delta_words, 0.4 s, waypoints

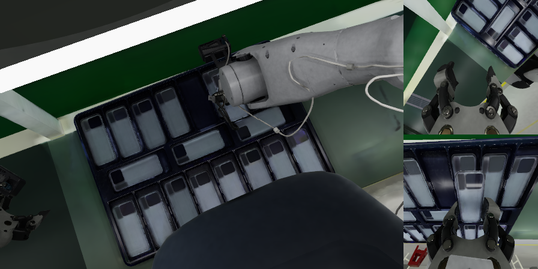R 72 911 283, -8 98 19, 93 0 38, 52. L -351 798 14, 24 87 44, 88 1 -48, 68. Camera 1003, 0 98 20, 100 0 0

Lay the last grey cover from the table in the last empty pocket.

R left 50 cw 1 close 14 L right 1 open 1
